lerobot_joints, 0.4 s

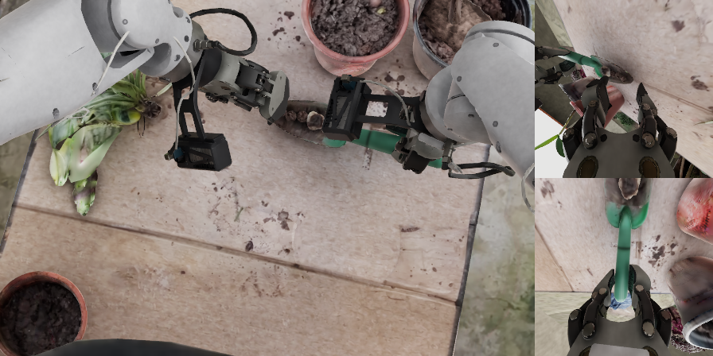R joints 2 -71 -31 -61 -16 -41 40, 473 -109 60, -6 19 -98, 100 -1 -6, 23. L joints 24 -67 -9 -50 153 -4 53, 486 72 53, 1 -64 -77, -1 77 -64, 45. Camera 202 -6 1024, 19 5 -98, 25 -97 0
{"right_j1.pos": 2.3, "right_j2.pos": -71.0, "right_j3.pos": -31.4, "right_j4.pos": -61.3, "right_j5.pos": -15.9, "right_j6.pos": -40.6, "right_j7.pos": 40.0, "right_grip.pos": 19, "left_j1.pos": 24.2, "left_j2.pos": -67.0, "left_j3.pos": -8.6, "left_j4.pos": -50.2, "left_j5.pos": 152.7, "left_j6.pos": -3.7, "left_j7.pos": 53.0, "left_grip.pos": 37}

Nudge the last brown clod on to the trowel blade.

{"right_j1.pos": 2.5, "right_j2.pos": -69.7, "right_j3.pos": -31.1, "right_j4.pos": -62.4, "right_j5.pos": -16.5, "right_j6.pos": -40.7, "right_j7.pos": 39.0, "right_grip.pos": 0, "left_j1.pos": 23.4, "left_j2.pos": -65.8, "left_j3.pos": -8.6, "left_j4.pos": -49.9, "left_j5.pos": 152.7, "left_j6.pos": -2.3, "left_j7.pos": 55.0, "left_grip.pos": 37}
